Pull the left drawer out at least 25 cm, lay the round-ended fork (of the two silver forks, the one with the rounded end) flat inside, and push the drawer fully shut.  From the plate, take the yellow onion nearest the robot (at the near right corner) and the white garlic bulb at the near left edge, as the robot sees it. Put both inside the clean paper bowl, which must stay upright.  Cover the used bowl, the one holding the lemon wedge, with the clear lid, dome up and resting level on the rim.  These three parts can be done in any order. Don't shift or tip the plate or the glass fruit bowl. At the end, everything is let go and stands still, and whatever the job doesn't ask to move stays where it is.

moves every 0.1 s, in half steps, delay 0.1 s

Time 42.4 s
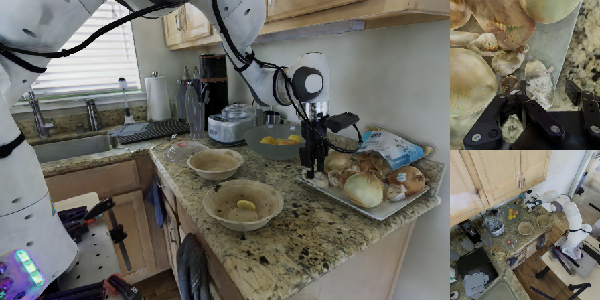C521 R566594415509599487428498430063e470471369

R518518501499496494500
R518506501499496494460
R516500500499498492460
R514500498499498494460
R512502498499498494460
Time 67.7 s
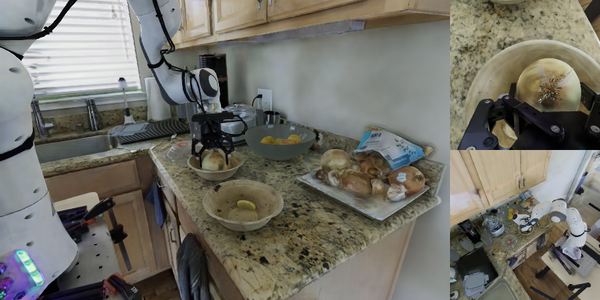C521 R486594438507589455401502490088e437454389

R498504498
R496478503
R497452507
R496420525504496499500
R494394543510494499500
R489396589522484497500
R484408626532474495500
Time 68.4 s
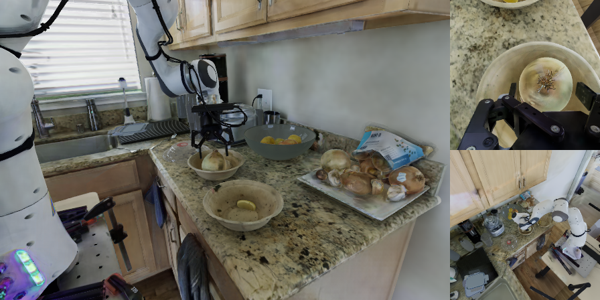C521 R486583443509590458401504486088e435451387

R474442655538470494484
R473476674540468494484
R472512680538468494468
R474534684536470495479
R477552689533470493461
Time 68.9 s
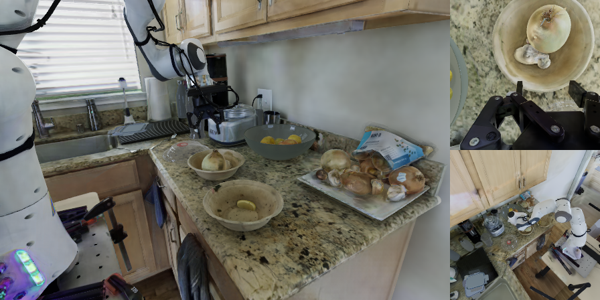C521 R480574472517597483405511470063e431451388

R482560693531470491470
R482560693531472491462
R484558690531472491472
R489550669527476492472
R491542647523480493483
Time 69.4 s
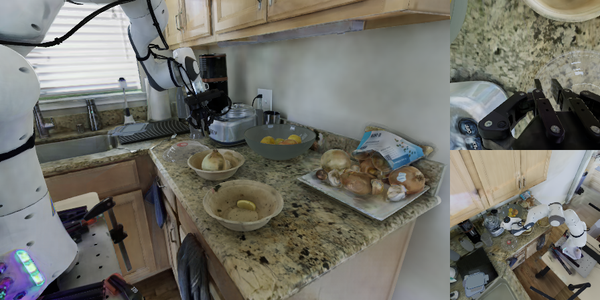C521 R474582502521598504412521457011e432462397

R499532603516486496493
R504522568512490496500
R506514544508494497500
R506508529505496495500
R503506524505496495495
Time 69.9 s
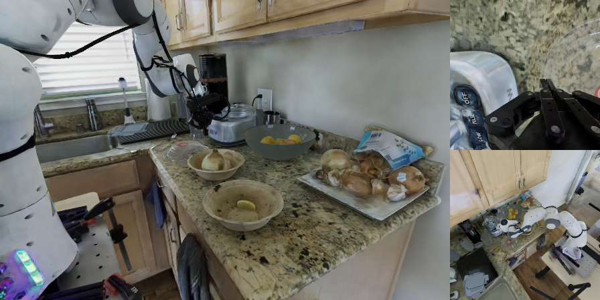C521 R474585513522597510414524455004e433470403

R503508520505496495514
R500510516504496497500
R499510510
R501506506502500498491
R503500504502500498486
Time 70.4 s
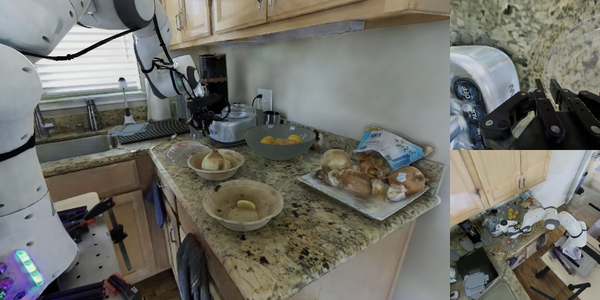C521 R473586515522597512415525453015e433471403

R504498499500500498490
R504496497
R502496498
R501498496
R499498496
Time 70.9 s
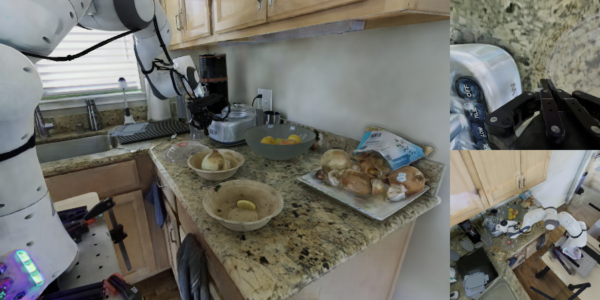C521 R474586516523597512416526453004e433472404

R499498496
R497498496
R497498496
R499498496
R499498496
R499498496
R499498496
R499498496
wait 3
R498524500
R498550502
R498568502
R497578505
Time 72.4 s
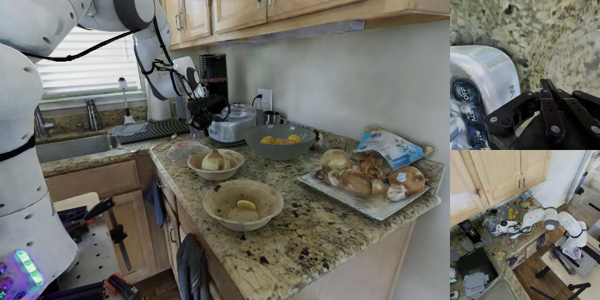C521 R473591514523597510415525453004e432473405

R491568505
R485552506506502499495
R470532500508502499514
R459516494508502499500
R440510478508502499500
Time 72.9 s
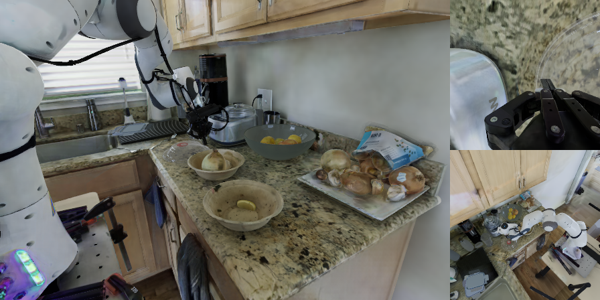C521 R470598513523597510416525452013e431476406

R430504464506502499491
R429498456504502499486
R432494453504502499490
R454492464
R476492473
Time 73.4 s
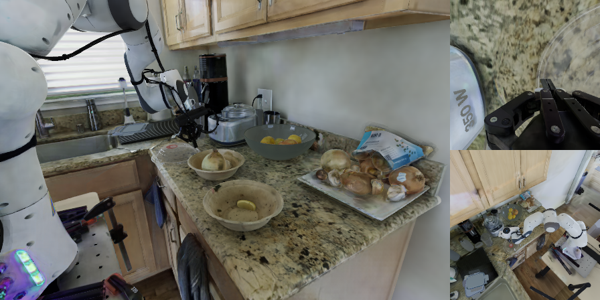C521 R458599509523597510416525452004e427472406

R491494481
R498496488506502501495
R499500492506502501514
R495500495506502501500
R495500495
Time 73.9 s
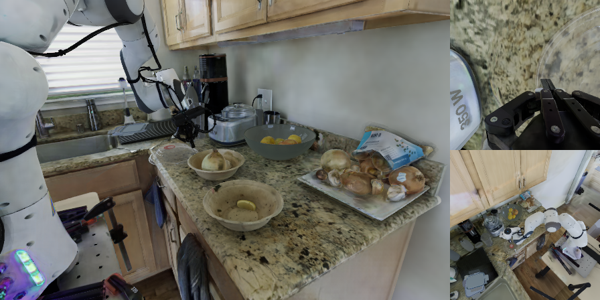C521 R457598507523597511415526453013e426469405

R497500494502500502491
R499498496500500502486
R500498500500500500490
hold
hold
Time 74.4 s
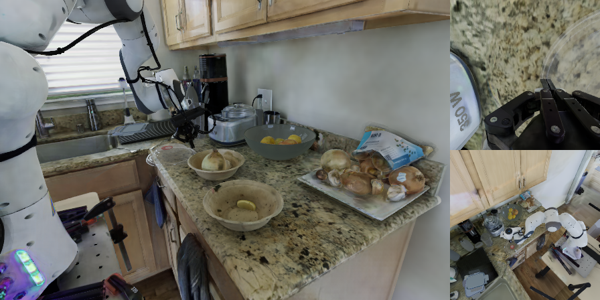C521 R457598506523597512415526454004e426467404

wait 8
R504470501
R505438503
R480408487503500493495
R454390464504500487514
R411418428509500478508
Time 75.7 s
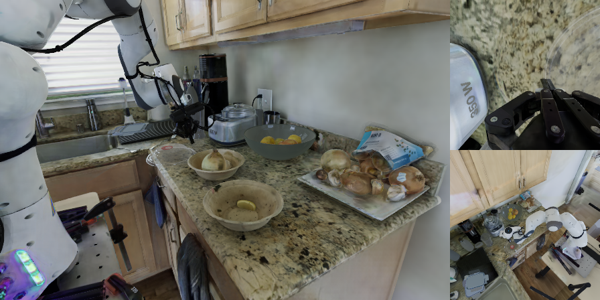C521 R456589508525596515416529454003e422463401

R376450401510502472507
R356480384515502467504
R348496377517502467505
R353498378520502469507
R358494383520502469500
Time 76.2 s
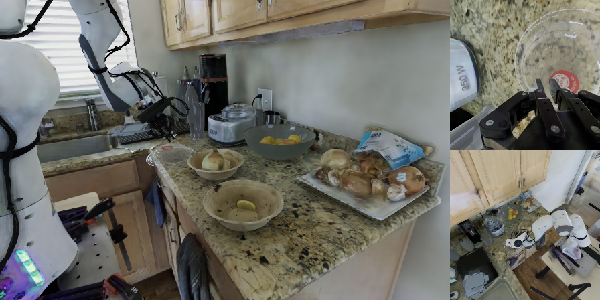C521 R427586491546585525426552458018e402450393

R369498394521502467508
R381502402521504463500
R400526424524504458507
R415548444526504454500
R444582476527504452507
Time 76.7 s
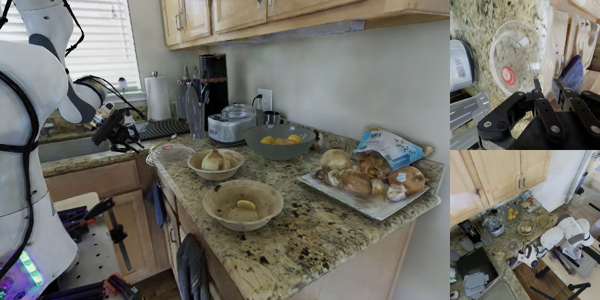C521 R404589475562570535439571466029e384451390

R464614501527504450500
R484640527527502450505
R495656545527500450500
R515660558525500452500
R532660564524500456500
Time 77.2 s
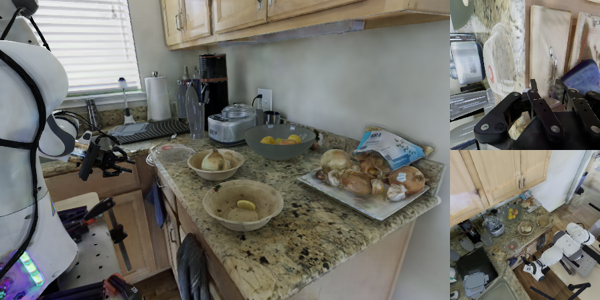C521 R399610474579545542461589478034e366472397

R546638564521500463500
R554618563516500469500
R542576550511500480500
R526540541508500487500
R512512529505500491500
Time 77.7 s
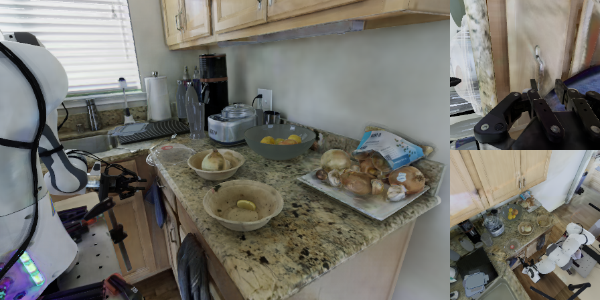C521 R407632480584528546475596486034e359501403

R503496522503500493500
R502490516
R505492509
R507496505
R506500501
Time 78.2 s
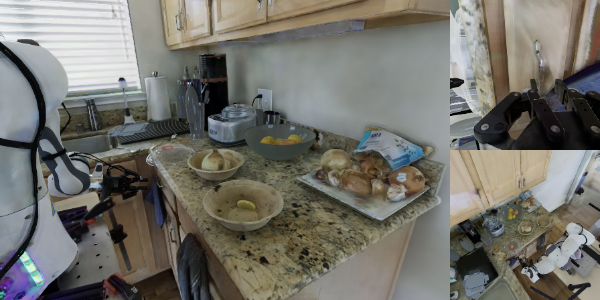C521 R407630483584526547476596488034e359504404

R504502499
hold
hold
hold
hold
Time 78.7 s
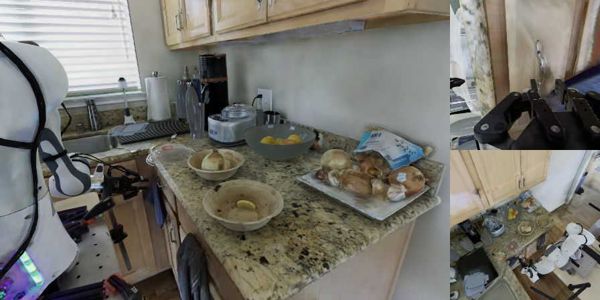C521 R407631483585525547478597487034e359505404

hold
hold
hold
R519508507
R537516519
R553522529
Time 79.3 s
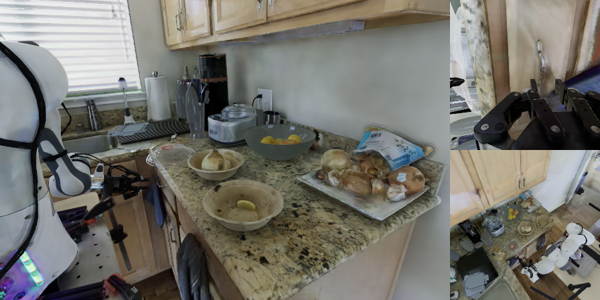C521 R410630484585524546479597488034e361506404

R560530534
R554534535
R548534535499498506500
R526528528499496506500
R511522523499494504500
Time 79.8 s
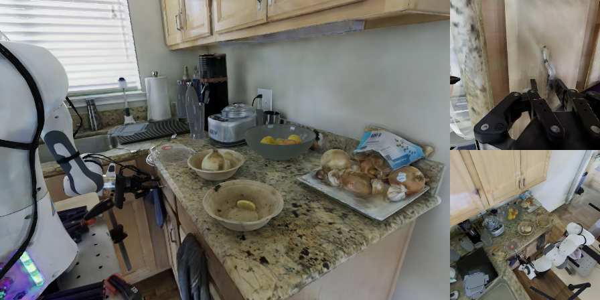C521 R419633488587524544479597489034e364509406

R498516516499494504500
R494514513497494505500
R494512511497494505500
R495512509497494505500
R497510507499496504466
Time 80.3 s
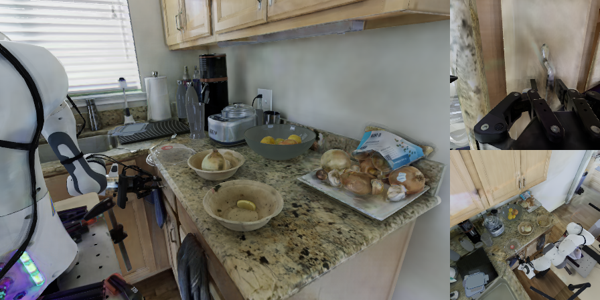C521 R419634489586525545479597488034e365510407

R501508504498498502466
R502506502500498502470
R500504500500500502480
R502500500502500500487
R502500500502500500487
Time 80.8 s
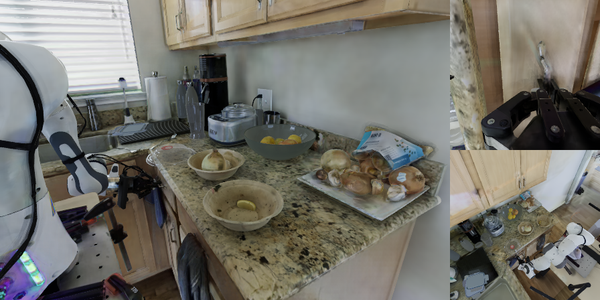C521 R419635490585526546478597487013e364510407

R502500500502500500487
R502500500
R502500500
R502500500
R502500500
R484500490
R467500481
R432500464
R399498446
R364498425
R337500411
R324500405
R322500403
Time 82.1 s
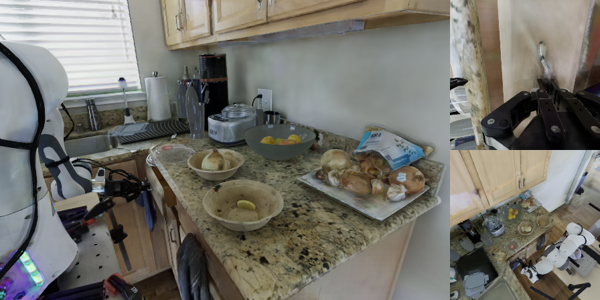C521 R402635480586524546480597487013e358510403

R326500404
R331500408
R340500412
R344500414
R361500423
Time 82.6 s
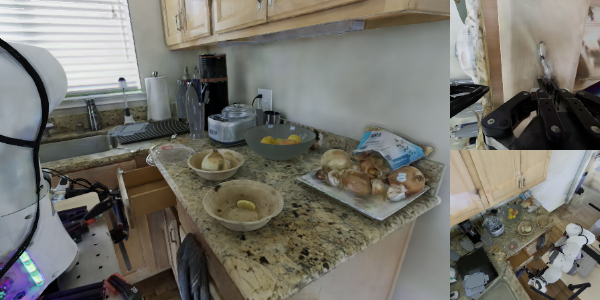C521 R374635465585525547479597487013e348509395

R377500431
R403500446
R425498458
R452498473
R469498482
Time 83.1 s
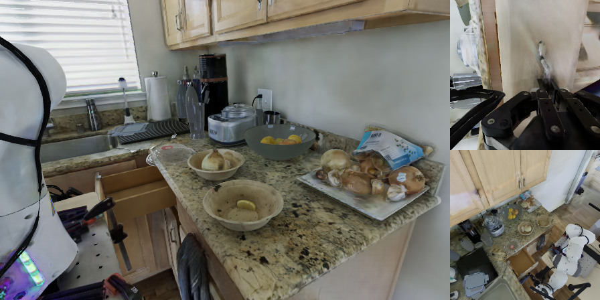C521 R357635456584526547477597487013e343510389

R480498489
R484498490
R484498490
R484498490
R484498490
R484498490
R484498490500504498522
R484498490500504498522
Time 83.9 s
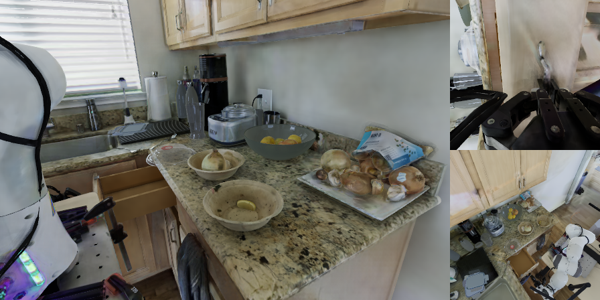C521 R357635456584526547477597488013e342511389

R484498490500504498522
R492498485500504498512
R502496484
R506496487
R509496493
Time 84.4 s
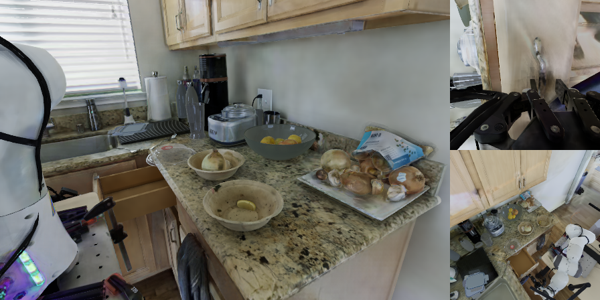C521 R354636455585526546477597488035e342512388

R508496497
R506496499
R504498501
R504498501
R504498501
R480488489
R456478474498498500500
R452436473490494512500
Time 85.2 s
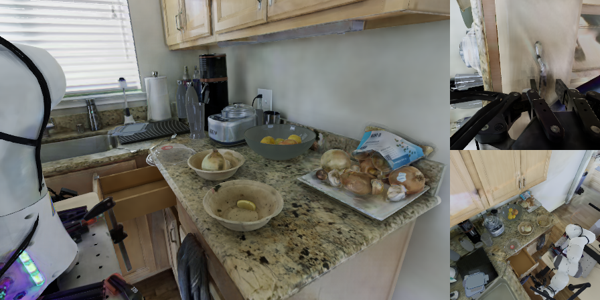C521 R354635454585526546478597488035e342509387

R452396475483488521500
R473362484474484530500
R497340492469480537500
R525342504464476542500
R546350509462472546500
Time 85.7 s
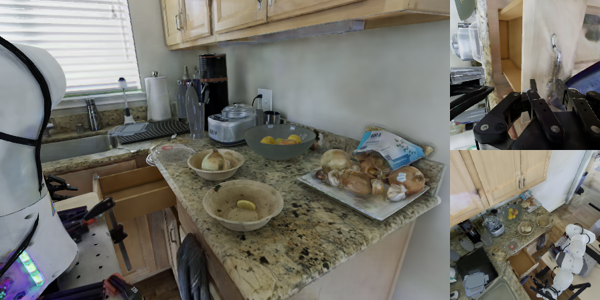C521 R346617454577542547466591475035e347486387

R565370517461470548500
R574386521461470548500
R576400525461468548500
R573408528463468548500
R566414537465468548500
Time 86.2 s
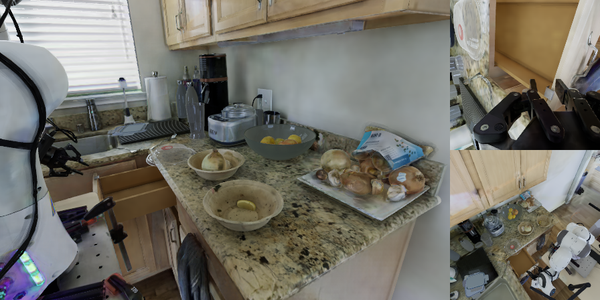C521 R358598463554573542447569450035e371455388

R561416544467468547500
R551422559466468545500
R542430567466470545500
R521450549477476534500
R506460566480478531500
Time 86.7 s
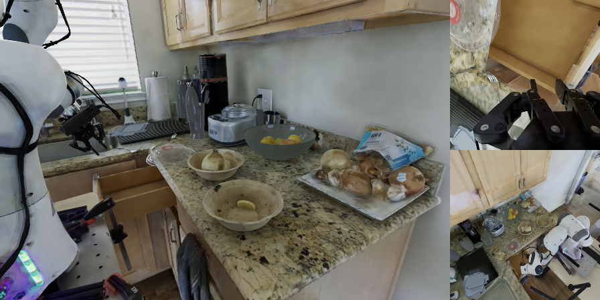C521 R372585476526592530441540430035e392444386

R489476548487482522500
R485476577482480529500
R483482616480478531500
R484490654477478536500
R486502680477478536500
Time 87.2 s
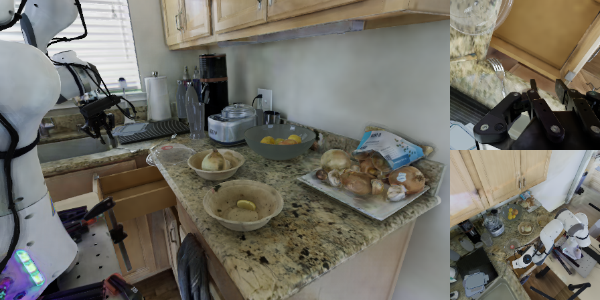C521 R372578489508598520444521420035e402447390

R480516691475480536500
R473538672480482531500
R470552652484486527500
R471548605490492518500
R476536568496496511500
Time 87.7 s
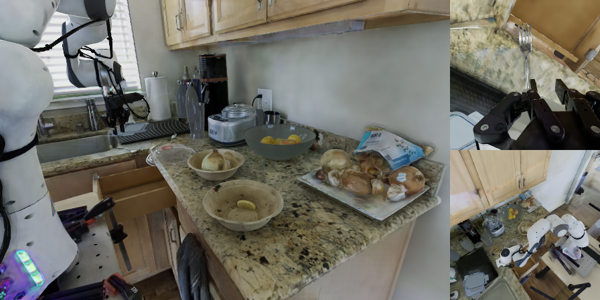C521 R372582515491599507450502413035e410464405

R482518541499498506500
R485502524
R488494516
R490492512
R493496509
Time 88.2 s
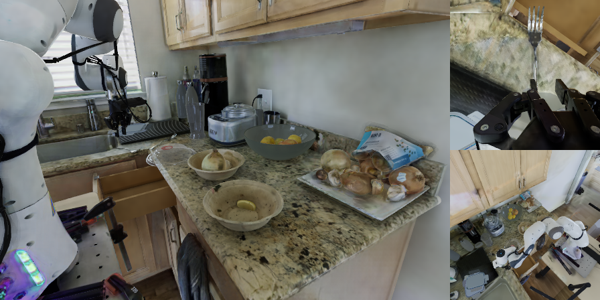C521 R370583519489599507450500413035e410472409

R497502505
R500504502
R502506500
R502502500
hold
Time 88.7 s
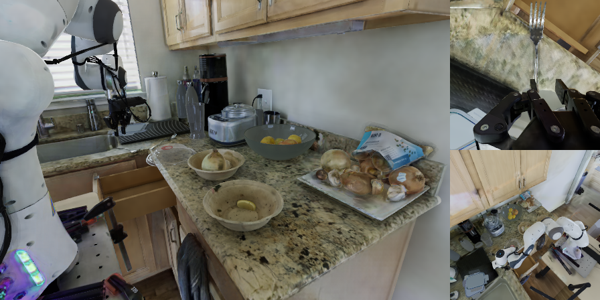C521 R369584520488599506451500413035e409473410

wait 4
R506524501500498500500
R510550503
R515572504500496500500
R515586508
R510580513504496499500
